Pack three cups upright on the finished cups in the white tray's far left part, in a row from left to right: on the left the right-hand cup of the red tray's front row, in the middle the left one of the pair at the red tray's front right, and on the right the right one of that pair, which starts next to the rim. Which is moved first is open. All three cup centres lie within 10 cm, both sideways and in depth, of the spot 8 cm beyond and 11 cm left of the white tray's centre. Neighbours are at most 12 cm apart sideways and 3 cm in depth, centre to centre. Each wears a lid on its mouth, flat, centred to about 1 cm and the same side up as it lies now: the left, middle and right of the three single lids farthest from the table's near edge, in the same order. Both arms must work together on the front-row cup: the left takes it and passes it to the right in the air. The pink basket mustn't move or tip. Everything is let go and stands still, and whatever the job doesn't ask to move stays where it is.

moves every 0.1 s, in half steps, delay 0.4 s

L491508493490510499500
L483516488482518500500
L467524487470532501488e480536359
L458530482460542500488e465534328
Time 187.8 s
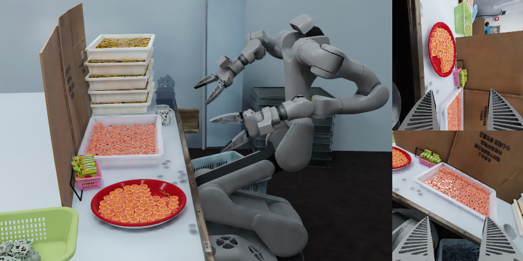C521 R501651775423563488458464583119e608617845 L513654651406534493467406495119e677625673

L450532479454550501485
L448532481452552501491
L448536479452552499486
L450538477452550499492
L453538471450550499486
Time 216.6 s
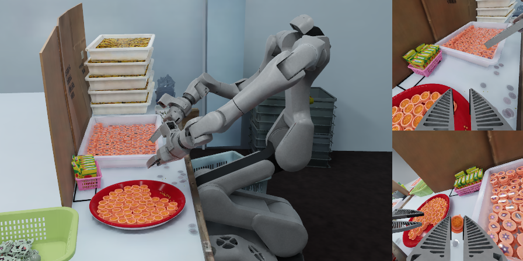C521 R443679696440553440457542580027e559653790 L452686643448565556575504566036e558574604

R411536541535504508500 L506532501
R426542533527502507500 L498506504
R454540516516502506500 L496496502
R478532502 L496496502
R492524495 L496496502
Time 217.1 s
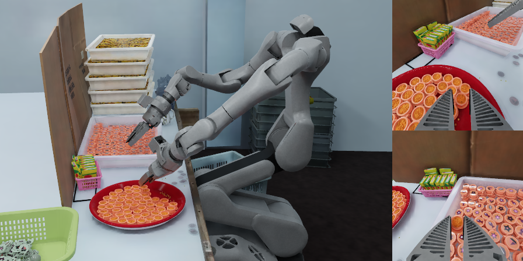C521 R419689711435568466459506591027e541642783 L449698637450570551571500570036e551580609

R496522496 L496496502
R498518496 L496496502
R500514496
R500506496
R500502496
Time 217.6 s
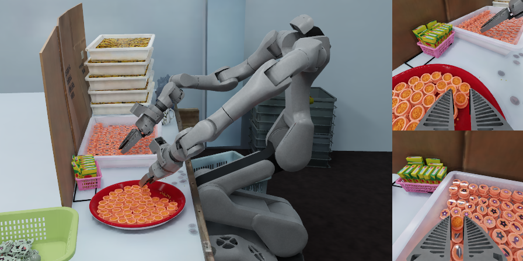C521 R413698713433569471460499591027e538639780 L449698637449569551571500570036e551581609

R498500496
R498498496
R498498496
hold
hold
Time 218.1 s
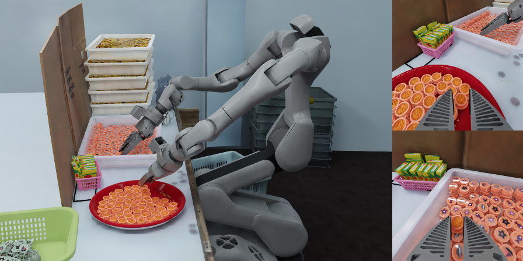C521 R413700713433569471459499591027e539640780 L448698637449569551571500570036e552581609

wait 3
Le520514482
Le539530468
L521524488e550546463
L528532485499500494500e552556467
L537546476495498491500e555566469
L550566461491496487500e559576472
L553568457489498485500e563588476
L551568449489496487500e566600483
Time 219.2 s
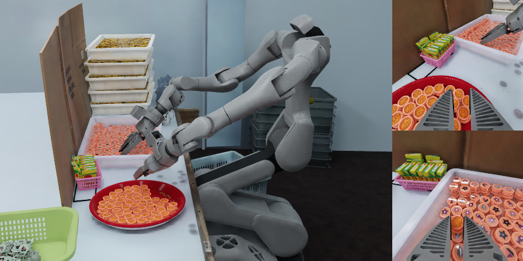C521 R413700713433569471459499591027e539640780 L442689642446564555572502569036e557586605

L550566443489496487500e570612487
L551566435489494487500e573624493
L552566425489490487500e574636501
L551568415489488487500e570618499
L552570403489484485500e566600499
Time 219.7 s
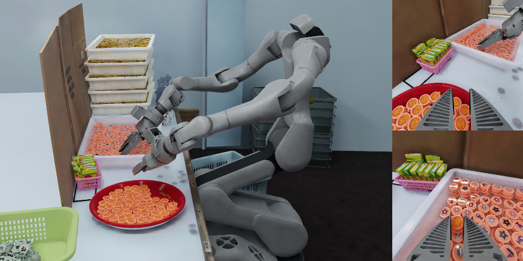C521 R413700713433569471459499591027e539640780 L442689646447563557574501567036e562596603

L553572397489482485500e561580496
L553572395489482485500e553558493
L552570403487484485500
L545562412487488487500
L535546411487488489500
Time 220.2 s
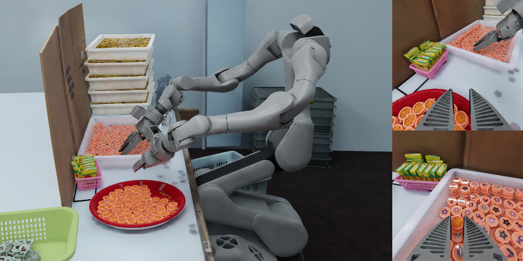C521 R413700713433569471459499591027e539640780 L442689649448563558576502565036e565607604

L531542407485488490500
L529542406485488490500
L529540408487488491500
L521528432491490493500
L512514457494494497500
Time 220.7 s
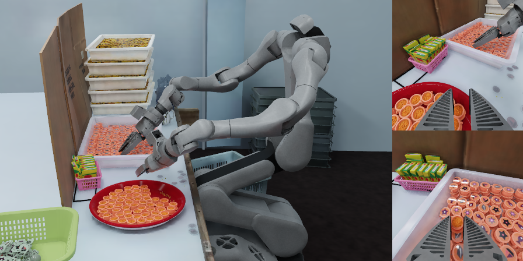C521 R413699713433569471459499591027e539640780 L445693648449564558575499566036e568612604

L504506476
L501502486
L499498492
L501500494
L500500496
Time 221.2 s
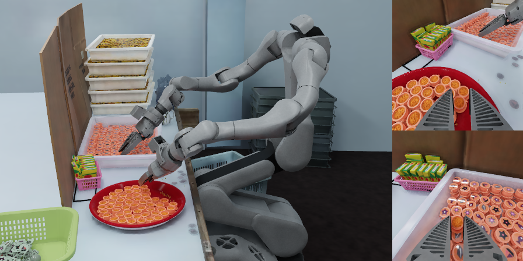C521 R413699713433569471459499591027e539640780 L448698638449569552572500570036e571612603

hold
hold
hold
R500500500500500500514 L500510500500500500496
R500500500500500500506 L500522500
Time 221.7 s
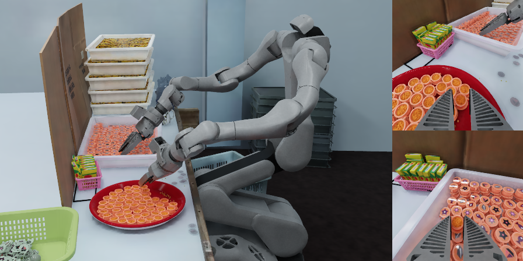C521 R413699713433569471459499591027e538640780 L448698637449569552572500570036e571613603

R500474500 L500528502
R500450500 L500526504
R520424520500498500500 L500520504
R542414538500496498500 L500516504
R573448572502492496500 L500514504
R597486590505490494500 L500514504
R610508604507490495500 L500510502
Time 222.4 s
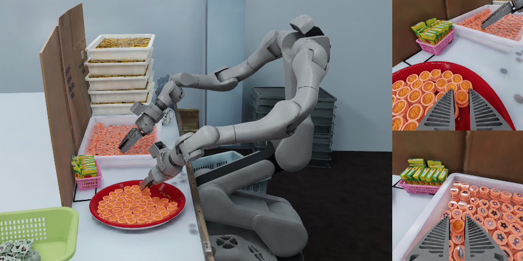C521 R414690713433568470459499591033e539640783 L448702637449569552572500570032e570614604

R610510604507490495500e561496633 L500506502
R610510604507490493500e566476643 L500502502500500500495
R599502614508492497500 L500502502500500500495
R598500604506492497500 L500502502500500500494
R603508593505492494500 L500502502500500500494
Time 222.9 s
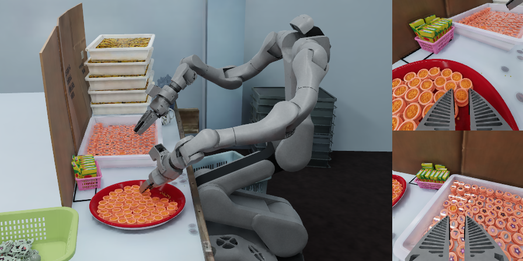C521 R436680730438570464451501587033e548640802 L448704637449569552571500570032e570615605

R583510573505494494500e579434598 L500502502500500500495
R567518555505494494500e563438575 L500502502500500500495
R533510535 L500502502500500500507
R517514516
R506506503
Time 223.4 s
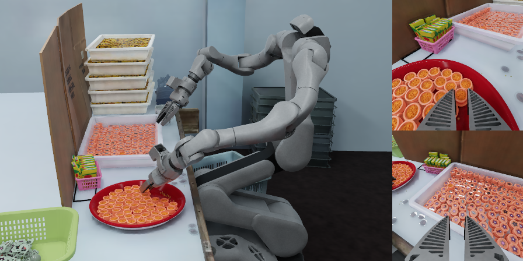C521 R458678751442572462445500583033e563633829 L448705637449569552571501570026e569615605

hold
hold
L502496500
L502490500
L500486498
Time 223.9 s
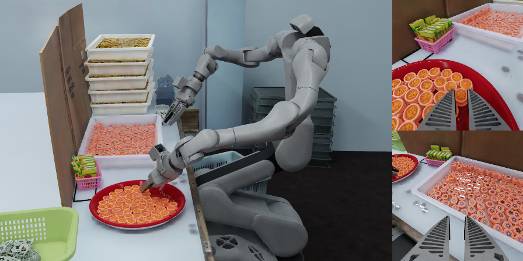C521 R462679755444573462443499582033e569626836 L448705637449569552571501570026e570615605

L498480498
L496482498
L496488498
L496492498
L496490498
L496492498
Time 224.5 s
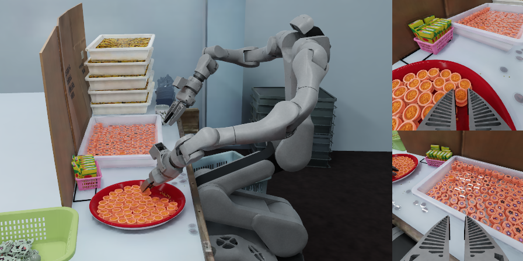C521 R462679755444573462443499582033e570626836 L449703637449569552572501570026e570614604

L496492498
L498494500
L498496500
hold
hold
hold
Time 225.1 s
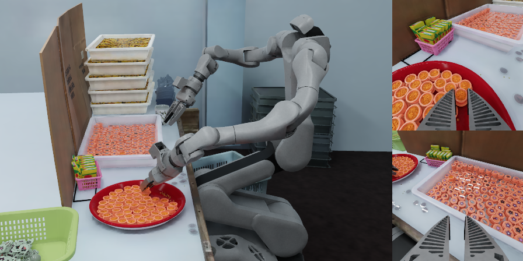C521 R462679755444573462443499582033e570626836 L448702637449569552571500570026e570614604

hold
L500474500
L500450500
L487432533498494500500
L475430568498490500500
L466448603500488500500
L460466619500484500500
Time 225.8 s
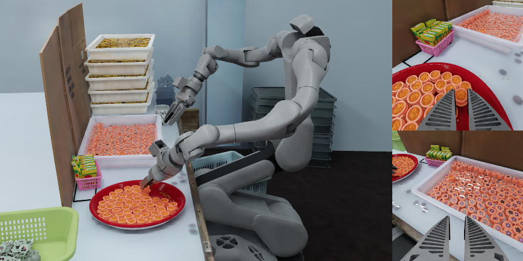C521 R462679755444573462443499582033e570626836 L448698637449569552571500570026e570614604

L457468632500484500500
L456468634500486498500
L454466636502486500500
L454466638502486500500
L456476642502486500500
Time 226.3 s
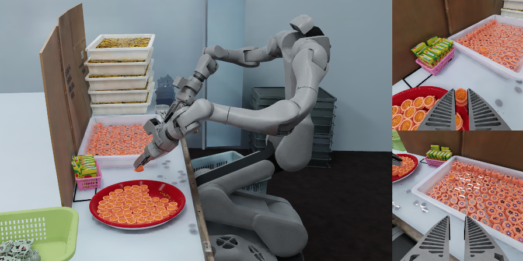C521 R462679755444573462443499582033e570626836 L439685659443569544561501579026e567616607

L454480642504484500500
L454496640502484500500
L456508640502484500500e444516617
L458526638502486500500e452506616
L455534632502486500500
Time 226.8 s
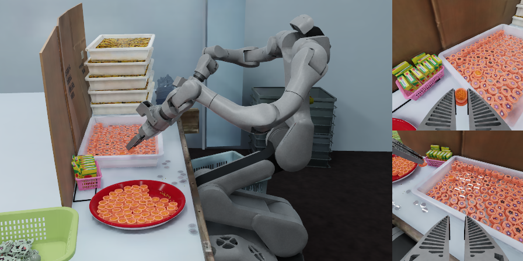C521 R462679755444573462443499582033e570626836 L427680690437569535549501587026e552624626

L463544611502488500500
L471546594502490500500
L483546553
L493540525
L496532502
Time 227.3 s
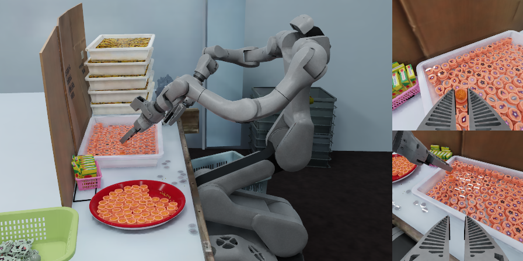C521 R462679755444573462443499582033e570626836 L416687720433569527537500593026e542627651

L500528500
L500520500
L500516500
L500510500
L500506500
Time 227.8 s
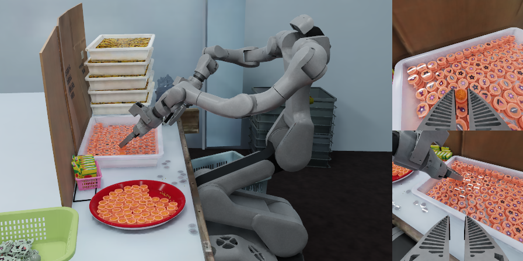C521 R462679755444573462443499582033e570626836 L414696727432569525534500594026e540627660

L500504500
hold
hold
hold
hold
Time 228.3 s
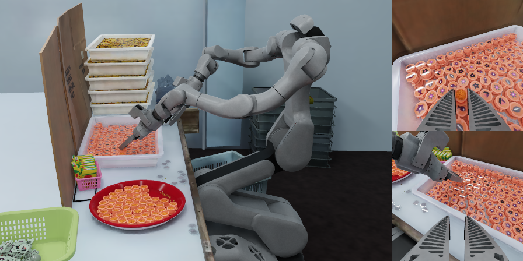C521 R462679755444573462443499582033e570626836 L414698727432569525534500594026e540627660

hold
hold
hold
L500500500500500500514
L500500500500500500506
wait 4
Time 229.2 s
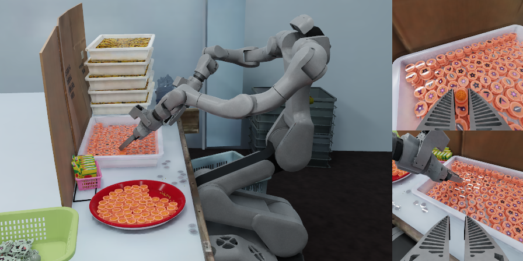C521 R462679755444573462443499582033e570626836 L414698727432569525534500594035e540627660

hold
L500472500
L502446500
L514428461500496500500
L528426422500492500500
L544460382498488500500
L553488369498488498500
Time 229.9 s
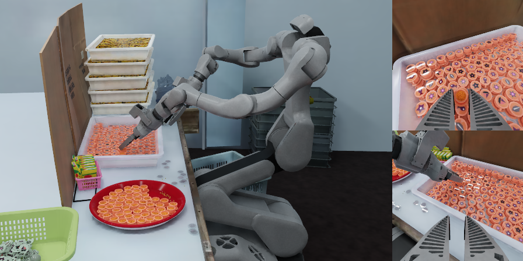C521 R462679755444573462443499582033e570626836 L414694727432569525534500594032e541628658

L558506361498486498500
L556508361498486498500
L558518365498486498500e564528426
L556522363498486498500e564518420
L553528353496484498500
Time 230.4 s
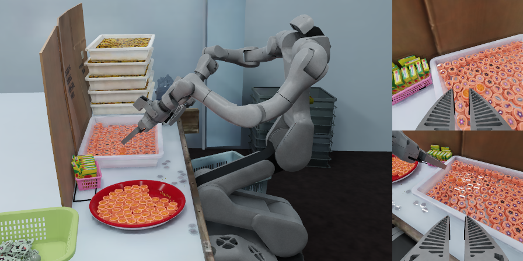C521 R462679755444573462443499582033e570626836 L422682700430569518525500597032e550636647

L554532359498486498500
L558538367498488498500
L556538367498486498500
L545540396498490498500e565484434
L536544423500492498500e552476439
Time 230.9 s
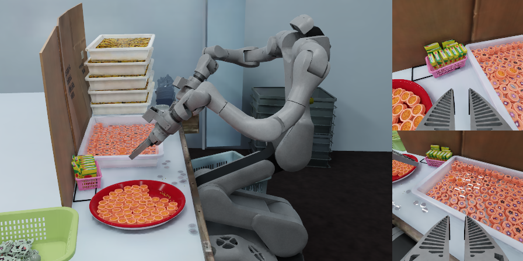C521 R462679755444573462443499582033e570626836 L435687667429569509513500599032e566642630

L518542445498494498500
L509540475
L502522496
L500508496
hold
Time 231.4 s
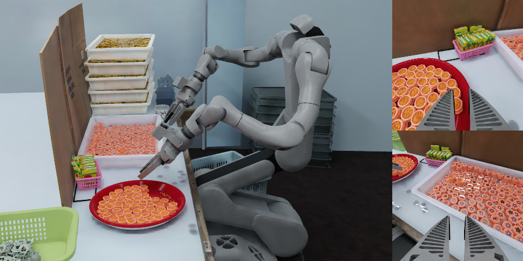C521 R462679755444573462443499582033e570626836 L444696644429570503504500600032e580641618

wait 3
L500510498
L500520498
L502524498
L500522498
L500516500e503488486
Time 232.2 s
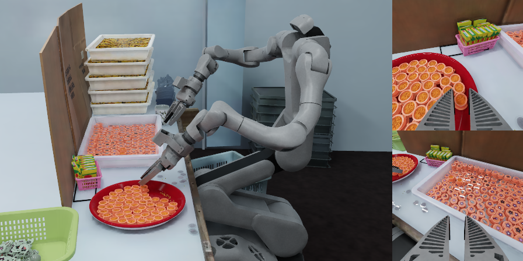C521 R462679755444573462443499582033e570626836 L444699644429570503504500600032e581641617

L502514500e502486484
L502508496
L500506498
L500504498
L502504500
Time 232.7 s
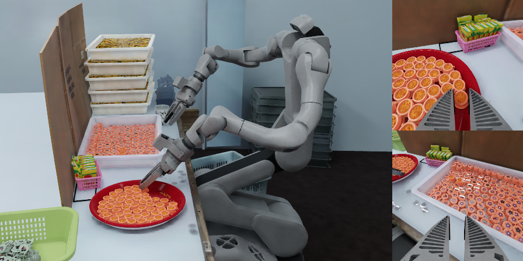C521 R462679755444573462443499582033e570626836 L444704644429570503504500600032e582640616

L504504500500500500495
L504504500500500500495
L502502500500500500494
L500500500500500500494
L500500500500500500495
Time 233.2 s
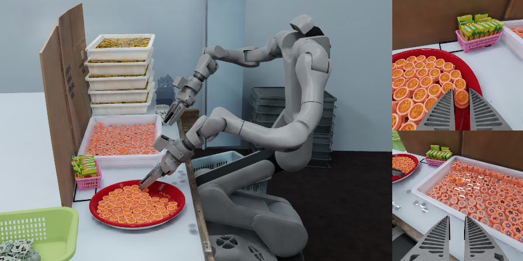C521 R462679755444573462443499582033e570626836 L444705644429570503504500600030e582639615

L500500500500500500495
L500500500500500500507
hold
hold
hold
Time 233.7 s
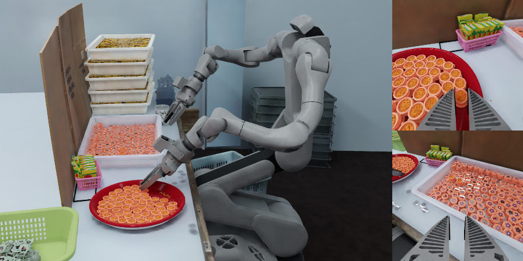C521 R462679755444573462443499582033e570626836 L444705644429570503504500600027e582639615

L500474500
L500446500
L487416533500504500500
L475406566500508500500
L459416604502512502500e430478521
L451434624502514504500e421472524
